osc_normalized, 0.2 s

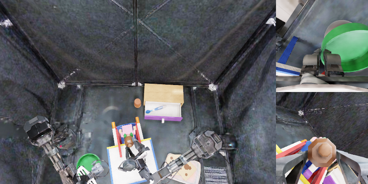R -58 23 269, 83 52 -20, 52 -58 63, 50. L -220 219 132, 25 -22 -94, 71 70 2, 5. Camera -231 -23 1260, 43 1 -90, 2 -100 0

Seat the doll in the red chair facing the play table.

[0.003, 0.003, -0.019, 0.003, -0.007, 0.004, 0.72, 0.004, 0.003, 0.000, 0.000, 0.000, 0.000, 1.00]
